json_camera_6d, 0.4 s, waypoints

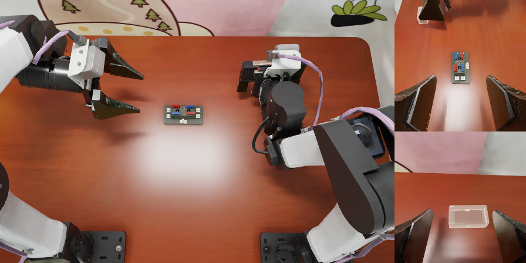R 161 -162 683, -3 -90 43, 100 -3 0, 83. L -125 -80 562, 97 10 23, -4 97 -25, 70. Camera 675, 0 -24 -97
{"right": {"position": [0.161, -0.162, 0.683], "rotation": [-0.007, -0.427, -0.904, 1.000, -0.026, 0.004], "gripper": 0.083}, "left": {"position": [-0.125, -0.080, 0.562], "rotation": [0.245, -0.234, -0.941, -0.037, 0.968, -0.250], "gripper": 0.070}}

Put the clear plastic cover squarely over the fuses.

{"right": {"position": [0.161, -0.167, 0.686], "rotation": [-0.020, -0.432, -0.902, 0.997, -0.081, 0.017], "gripper": 0.083}, "left": {"position": [-0.125, -0.080, 0.562], "rotation": [0.245, -0.234, -0.941, -0.037, 0.968, -0.250], "gripper": 0.070}}
